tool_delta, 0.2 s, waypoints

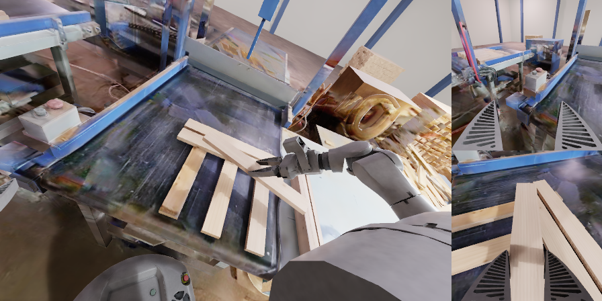R 307 506 445, -52 79 33, 55 1 84, 69. L -344 418 165, -33 38 87, 93 0 36, 119. Base. Head -29 51. Camera 613, 24 69 68, 94 -33 0

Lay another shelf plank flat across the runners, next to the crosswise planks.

R522496519507500492460 L500500500 B500500500 E500500
